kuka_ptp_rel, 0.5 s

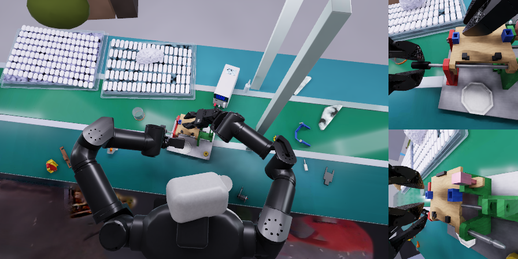R joints -65 -24 76 -80 141 -36 -32, 532 74 154, 14 69 -71, -98 18 -2, 30. L joints 77 145 45 -115 55 54 12, 489 190 106, 51 1 -86, -85 14 -50, 18. Camera 49 -5 1389, 34 2 -94, 5 -100 0

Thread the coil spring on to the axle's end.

R: GRIP(30.1)
L: PTP_REL {A1 0.88, A2 1.37, A3 1.51, A4 0.22, A5 1.70, A6 1.34, A7 1.12}
L: GRIP(0.0)
